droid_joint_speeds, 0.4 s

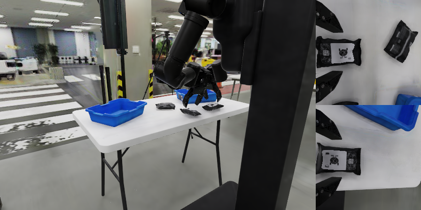R joints -56 -42 107 -116 -137 -84 -84, 321 -267 61, 2 -37 -93, -100 -7 0, 90. L joints -22 18 -65 -106 95 26 87, 313 -38 59, 35 -1 -94, -3 -100 0, 90. Camera -535 808 403, 79 -55 -27, -57 -82 0

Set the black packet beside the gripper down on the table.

[-0.49, 0.01, 0.42, -0.17, -0.09, 0.97, 0.37, 0.13, -0.35, 0.76, 0.28, -0.24, 0.70, 0.79, -0.45, 0.13]
